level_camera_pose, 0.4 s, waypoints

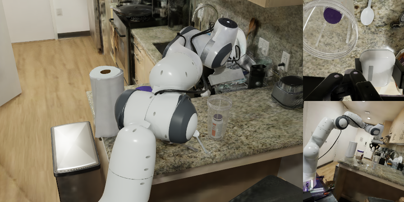R 217 664 1235, -12 94 33, -93 1 -37, 44. Camera 912, 0 50 87, 100 0 0
R554666559488594533407501463044

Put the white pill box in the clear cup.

R571669564490593536403500474004
